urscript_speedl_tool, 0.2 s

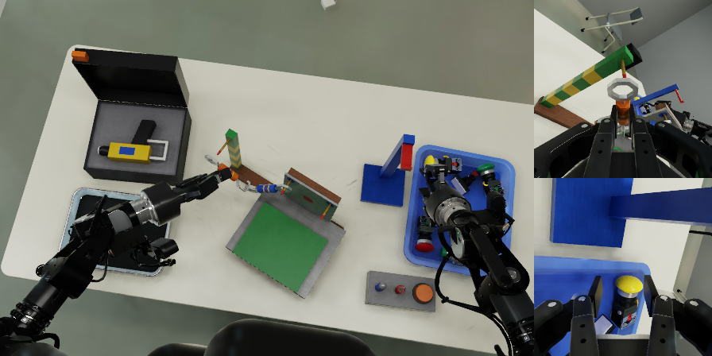R 349 1084 346, -5 75 65, -6 -66 75, 45. L -88 980 326, 82 27 51, 47 -83 -31, 16. Camera 1154, 0 95 31, 100 0 0

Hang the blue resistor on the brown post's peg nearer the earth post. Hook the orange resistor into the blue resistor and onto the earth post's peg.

speedl(in_tool([-0.179, 0.046, 0.094, 0.33, -0.41, 0.55]), a=5) # right
rq_move(121) # right
speedl(in_tool([0.000, 0.000, 0.000, 0.00, 0.00, 0.00]), a=5) # left
rq_move(255) # left
